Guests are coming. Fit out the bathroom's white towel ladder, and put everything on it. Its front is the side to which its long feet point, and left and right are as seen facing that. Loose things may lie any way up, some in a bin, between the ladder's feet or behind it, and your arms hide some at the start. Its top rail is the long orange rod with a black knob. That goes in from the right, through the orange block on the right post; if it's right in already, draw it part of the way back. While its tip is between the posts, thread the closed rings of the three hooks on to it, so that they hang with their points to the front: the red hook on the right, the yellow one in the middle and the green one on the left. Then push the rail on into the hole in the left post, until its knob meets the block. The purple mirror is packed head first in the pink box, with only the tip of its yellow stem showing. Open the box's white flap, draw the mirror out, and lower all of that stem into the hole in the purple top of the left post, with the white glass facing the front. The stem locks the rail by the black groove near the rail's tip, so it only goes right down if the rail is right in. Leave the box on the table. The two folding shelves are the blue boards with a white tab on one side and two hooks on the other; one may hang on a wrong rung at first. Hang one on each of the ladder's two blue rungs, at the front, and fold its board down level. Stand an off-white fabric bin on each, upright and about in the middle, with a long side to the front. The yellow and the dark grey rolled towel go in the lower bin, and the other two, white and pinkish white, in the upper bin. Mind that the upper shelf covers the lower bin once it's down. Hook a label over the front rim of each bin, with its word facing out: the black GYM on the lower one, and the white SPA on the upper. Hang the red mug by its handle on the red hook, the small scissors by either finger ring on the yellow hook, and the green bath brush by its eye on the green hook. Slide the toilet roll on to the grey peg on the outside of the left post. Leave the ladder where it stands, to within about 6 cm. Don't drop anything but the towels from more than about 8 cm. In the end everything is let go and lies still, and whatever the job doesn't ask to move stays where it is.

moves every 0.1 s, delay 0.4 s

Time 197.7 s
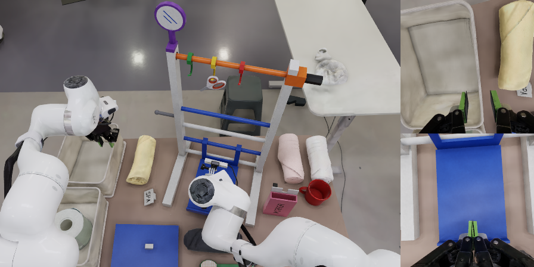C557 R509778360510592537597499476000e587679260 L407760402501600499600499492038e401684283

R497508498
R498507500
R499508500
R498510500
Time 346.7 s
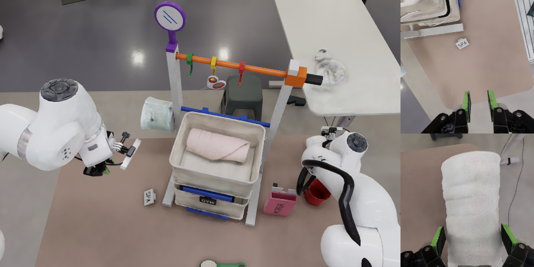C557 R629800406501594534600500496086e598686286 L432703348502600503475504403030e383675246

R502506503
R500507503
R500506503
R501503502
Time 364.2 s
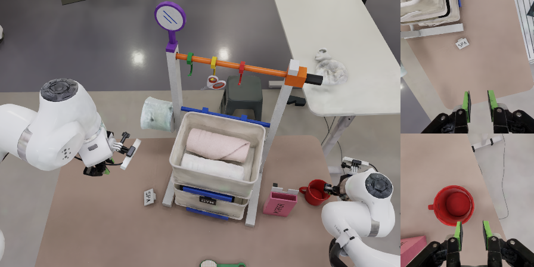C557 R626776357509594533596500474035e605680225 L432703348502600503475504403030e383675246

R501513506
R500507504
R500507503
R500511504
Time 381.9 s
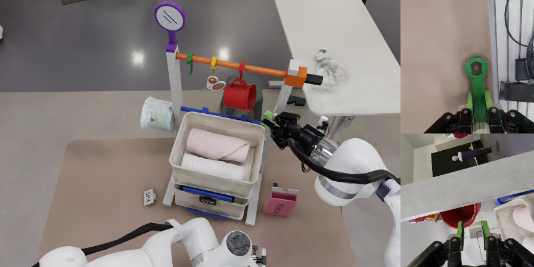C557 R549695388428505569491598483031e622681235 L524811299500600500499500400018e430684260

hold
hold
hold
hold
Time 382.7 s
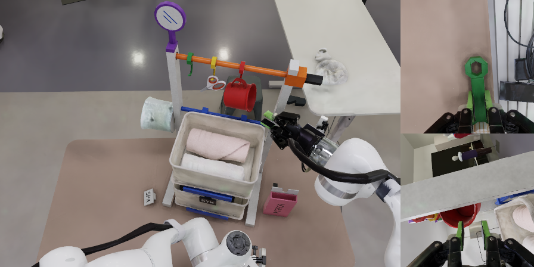C557 R549695388428505569491598483031e622681235 L524811299500600499499499400018e430684260

hold
hold
hold
hold
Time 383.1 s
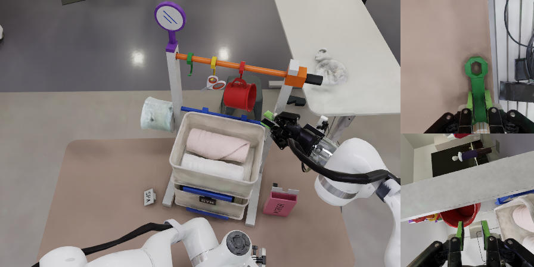C557 R549695388428505569491598483031e622681235 L524811299500600499499499400018e430684260

hold
hold
hold
hold
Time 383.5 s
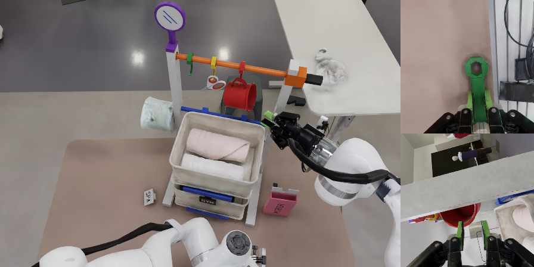C557 R549695388428505569491598483031e622681235 L524811299500600499499499400018e430684260

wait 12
L500484500
L500469500
L499456502501499500490
L498456504501498500490
L497454510503494498490
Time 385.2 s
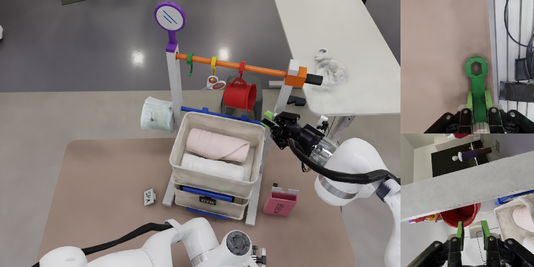C557 R549695388428505569491598483031e622681235 L524810299501600499499499400018e429684260

L496449514504492496490
L494445516505491495490
L493447515505491495490
L494449515505491495490
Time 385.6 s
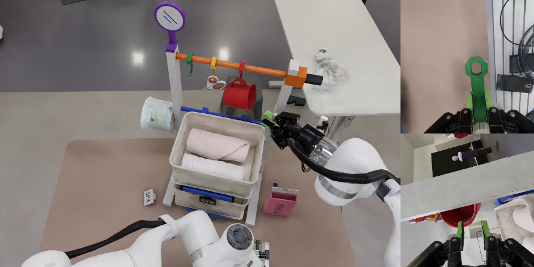C557 R549695388428505569491598483031e622681235 L525795300502600500500500400018e423680257

L494449515504490495490
L493448516505490495490
L493448517505490495490
L492449517505490495490
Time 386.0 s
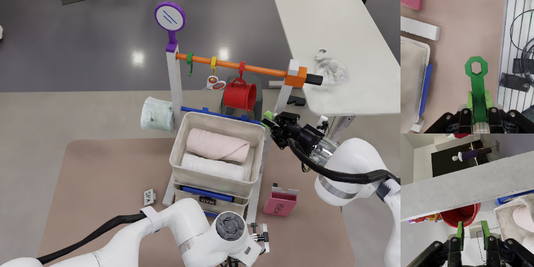C557 R549695388428505569491598483031e622681235 L523769307510599509515507401018e411676253

L491449519505490495490
L491449522505489494490
L491450522505489493490
L491453527506489493490
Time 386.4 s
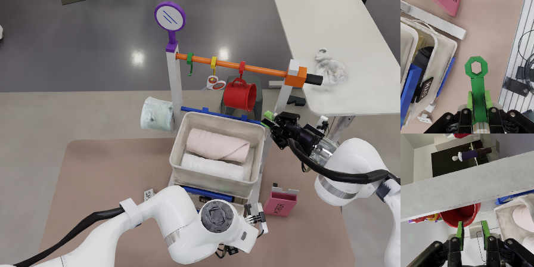C557 R549695388428505569491598483031e622681235 L521747314517597517531512406018e403675249

L491455528506488494490
L491458534506488493490
L491460538506487493490
L489465543506487493490
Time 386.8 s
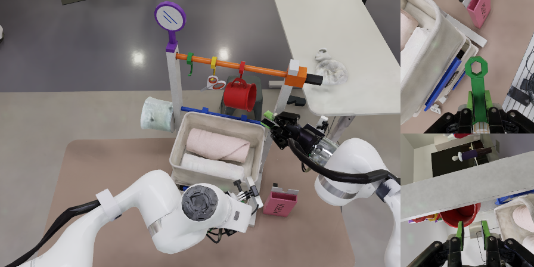C557 R549695388428505569491598483031e622681235 L518727322523594526545514412018e398674247

L491467544506487493490
L489470546506487492490
L487472547507486492490
L488478540506489493490
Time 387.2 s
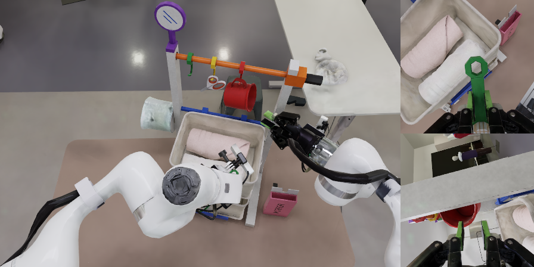C557 R549695388428505569491598483031e622681235 L513706338527587541564516424018e397674247

L490483532505491494490
L490486530505491495490
L493490521504494497490
L493490520503495497490
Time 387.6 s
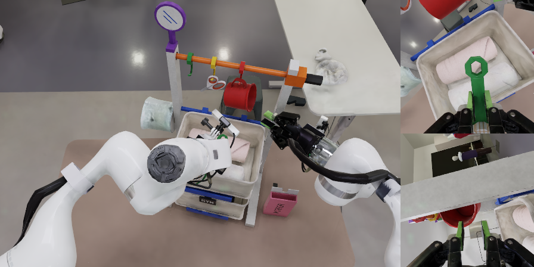C557 R549695388428505569491598483031e622681235 L507694357528579554578514440018e399675250

L489488525504493495490
L484484533505491494490
L492491520503494497490
L492491519504495497490
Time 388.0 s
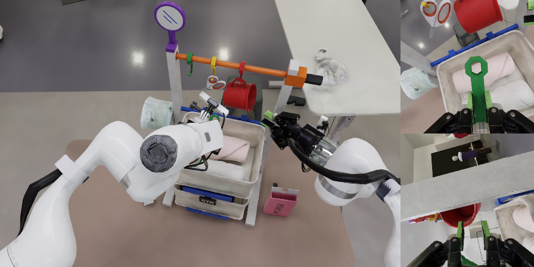C557 R549695388428505569491598483031e622681235 L503688367527574561585512448018e400675251

L488488524505493495490
L483487530505492494490
L490492520503494497490
L494493515503496498490
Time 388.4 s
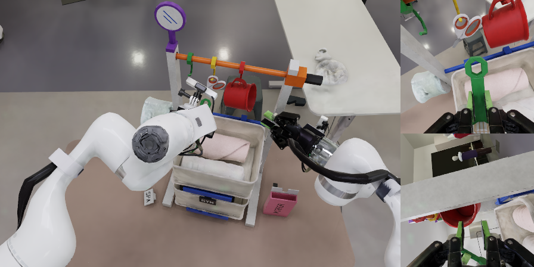C557 R549695388428505569491598483031e622681235 L498683377525569568590508458018e401675253

L492493514503496497490
L490493516503496497490
L493495513502496498490
L497496509502497498490
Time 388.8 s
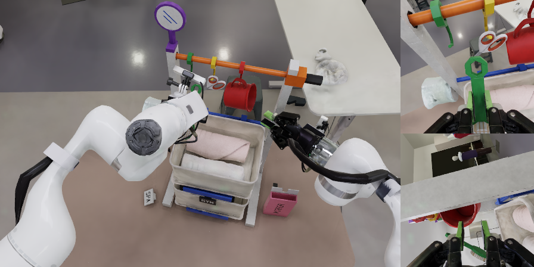C557 R549695388428505569491598483031e622681235 L493679386523563574594505467018e402675255

L496496508502498498490
L496497507
L496498507501498499490
L497498506
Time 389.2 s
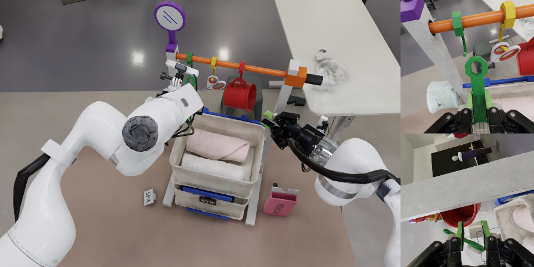C557 R549695388428505569491598483031e622681235 L490676391522560577596502471018e402675256

L497497507502498499490
L498498505
L500500503
hold
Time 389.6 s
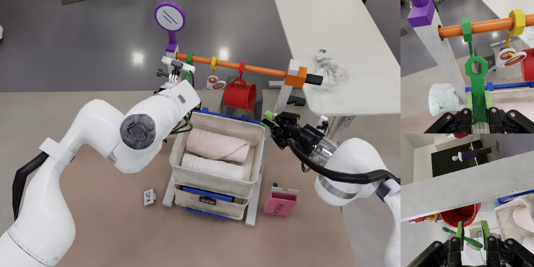C557 R549695388428505569491598483031e622681235 L488675394521558579597501474018e402676257

hold
hold
hold
L501506506500499500490
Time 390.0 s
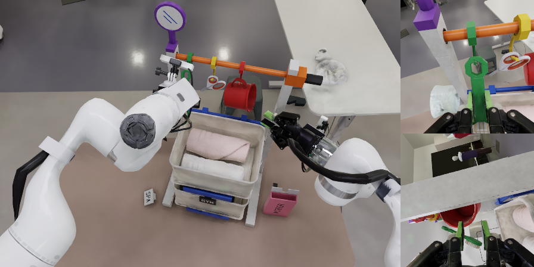C557 R549695388428505569491598483031e622681235 L487674395520557580597500475018e403676257

L502513512
L503516515500498500490
L502515514
L501510510
L501507508
L502507507
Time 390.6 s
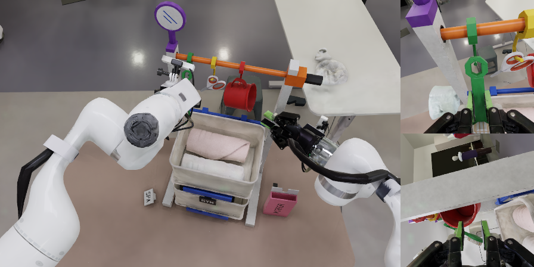C557 R549695388428505569491598483031e622681235 L488678399519557580597500476018e404676259

L503508507
L503507509506500499490
L502505511511500497490
L502507509513500496490
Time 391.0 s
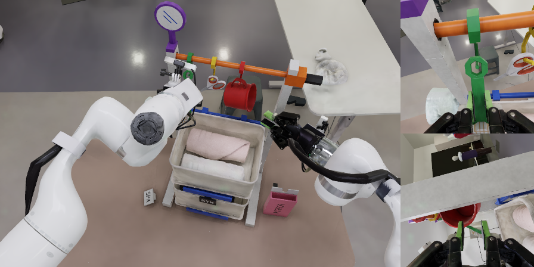C557 R549695388428505569491598483031e622681235 L488682403518557580597501477018e406677261

L500506509513500496490
L501504509514499497490
L501505509515499497490
L502504509515500496490
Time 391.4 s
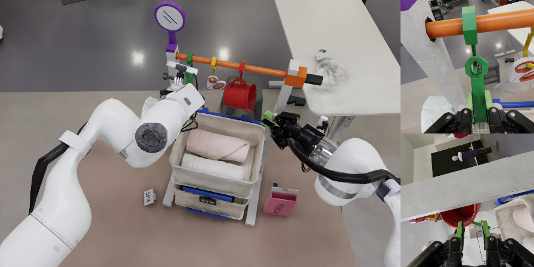C557 R549695388428505569491598483031e622681235 L490685407520548585597500477018e406677262

L501503509514500496490
L500501506509500497490
L502498505511500497490
L502498506514500497490
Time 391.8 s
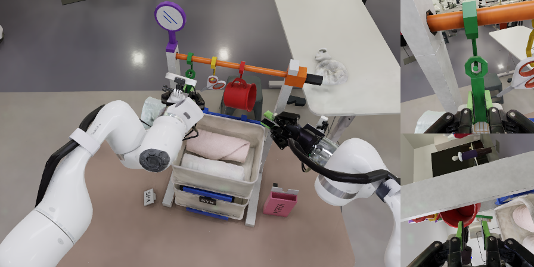C557 R549695388428505569491598483031e622681235 L491687411521529593597501478018e406677263

L501500506512500497490
L503502504509500497490
L500501503508500497490
L500502503507500498490
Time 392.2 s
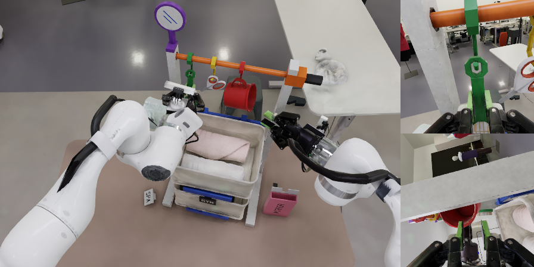C557 R549695388428505569491598483031e622681235 L491688413522513597597500477018e407678265

L501502501
hold
hold
hold
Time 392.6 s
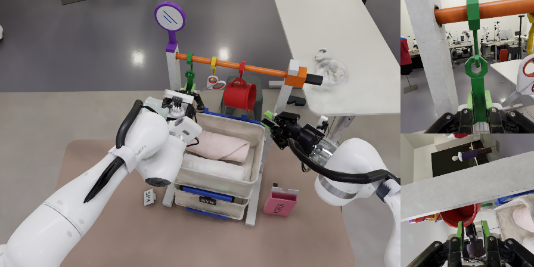C557 R549695388428505569491598483031e622681235 L491688415523500597597500477018e408678266

hold
L499499500499500500521
L500499500499500500521
L500499500500500500521
L500500500500500500513
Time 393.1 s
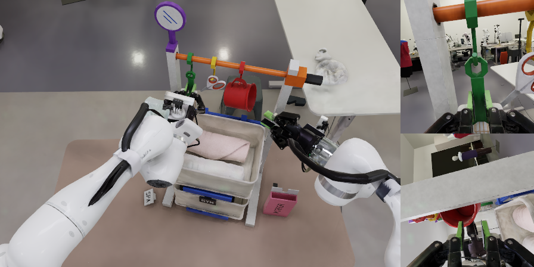C557 R549695388428505569491598483031e622681235 L492689415523497597597500477018e409679266

hold
hold
hold
hold
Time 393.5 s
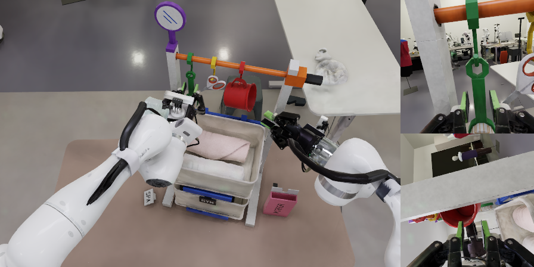C557 R549695388428505569491598483031e622681235 L491689415523498597597500477035e408678266

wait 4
L497501485
L493501471
L492500471
L487505475498497498540
L484512478495496496540
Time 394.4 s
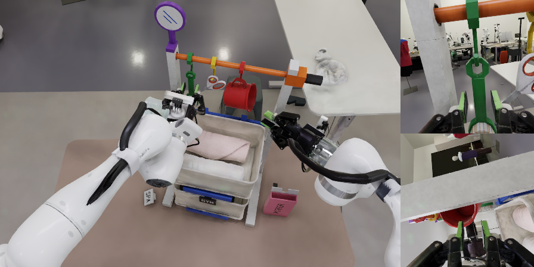C557 R549695388428505569491598483031e622681235 L492689415523498597597499477039e408678265

L477517483491493493540
L473517494489492491531
L474523503487491490523
L477523501487491490515
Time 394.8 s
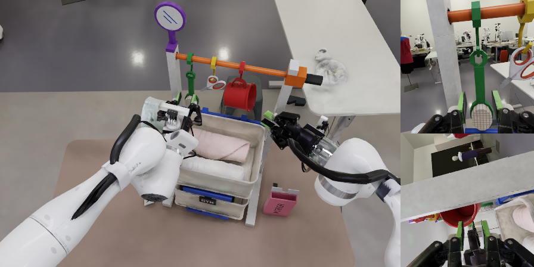C557 R549695388428505569491598483031e622681235 L488690404521500598598497479046e402676258

L475521499487491490506
L474521498487491490500
L475524499487491490500
L478524498487491490500
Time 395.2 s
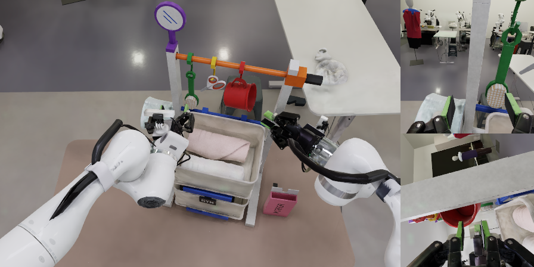C557 R549695388428505569491598483031e622681235 L478699402510514599598480493079e397675253

L479525497487492490500
L479526496487492490500
L481528495487491490500
L484528494487491490500
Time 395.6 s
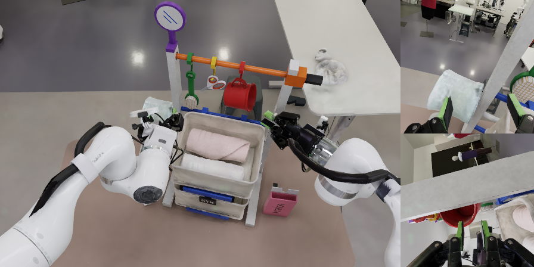C557 R549695388428505569491598483031e622681235 L468707401501529596594467509082e395675252

L487530493487491490500
L487531492487491490500
L488531491487491490500
L489530490487492490500
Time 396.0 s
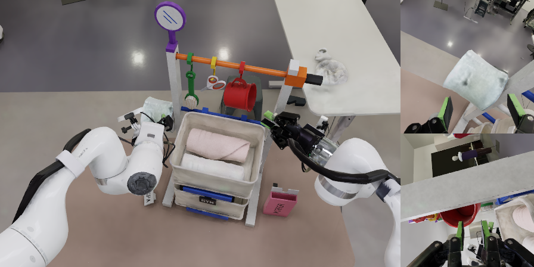C557 R549695388428505569491598483031e622681235 L459719400495549587584455531082e393675251

L490530489487492490500
L491530488487491490500
L491529486487491490500
L491529486488491490500
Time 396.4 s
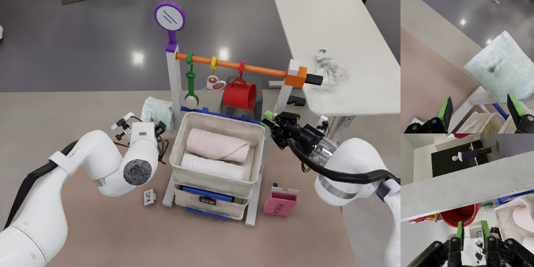C557 R549695388428505569491598483031e622681235 L453733396492566575570450551082e392675252

L491529486488491489500
L492529485488491489500
L492528485487491490500
L492529484487491490500
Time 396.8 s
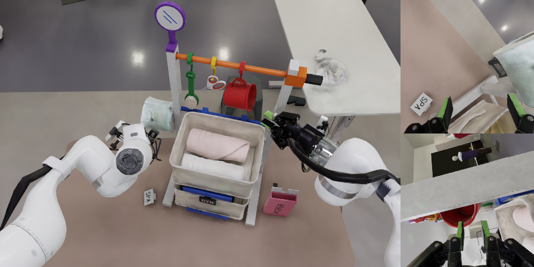C557 R549695388428505569491598483031e622681235 L449745391494580560554452569082e392675252

L493528485488491489500
L493529485488491489500
L493529485488491490500
L493529485488490490500
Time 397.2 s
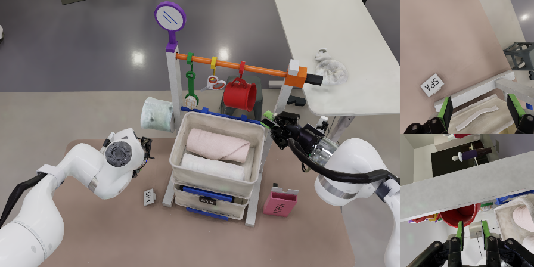C557 R549695388428505569491598483031e622681235 L445758384500590544536459584082e391675253

L494528485488490490500
L494528485489491489500
L494525486490492490500
L495522488491493492500
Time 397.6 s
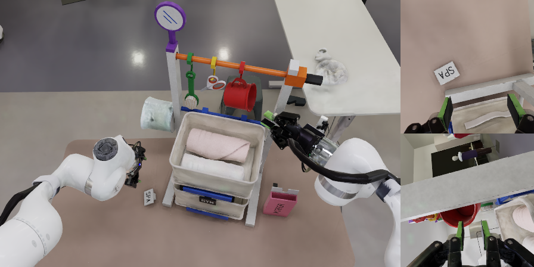C557 R549695388428505569491598483031e622681235 L442770377510596528517471594082e390675254

L497517491493494494500
L499509496496497497500
L498508496497497497500
L498508496497496497500
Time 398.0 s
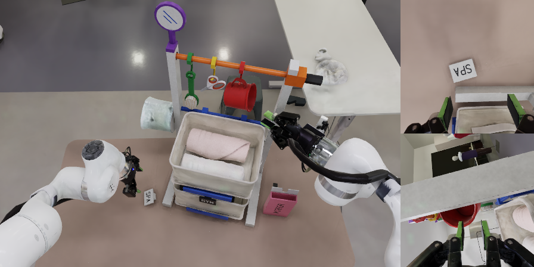C557 R549695388428505569491598483031e622681235 L440781371521597514501486599082e390675256

L497510495496497497500
L498508497497498497500
L498506497497498498500
L498506497498498498500
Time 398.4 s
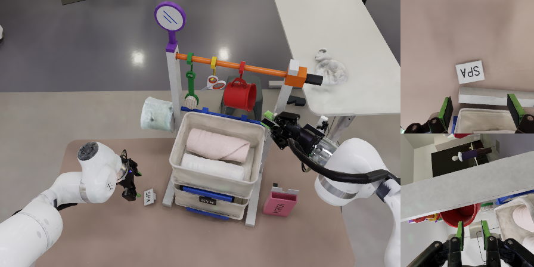C557 R549695388428505569491598483031e622681235 L439785368526596509495492600082e391675257

L499506497498498498500
L498507497498498498500
L499504499
hold
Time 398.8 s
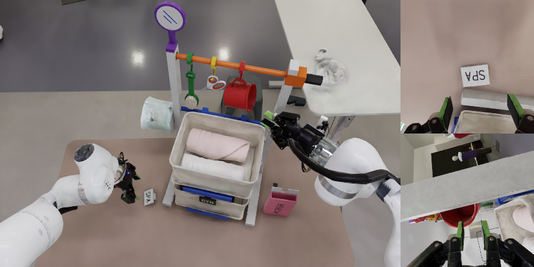C557 R549695388428505569491598483031e622681235 L438789366530595506490497600082e391676258

hold
hold
hold
hold
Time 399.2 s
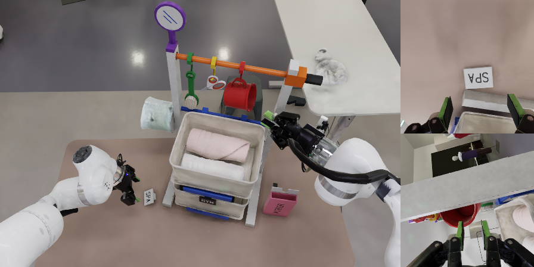C557 R549695388428505569491598483031e622681235 L438791365532595504488500599082e392676259

hold
L504514501
L509528502
L508523502
L507517503500499500500
L506513501
L506520500
L506514502
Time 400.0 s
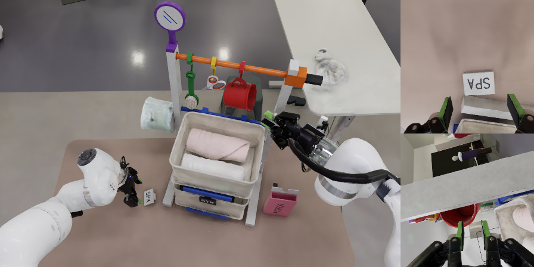C557 R549695388428505569491598483031e622681235 L440798366531595504488500599082e396676262

L504507502
L503507501
L503511500
L504509501
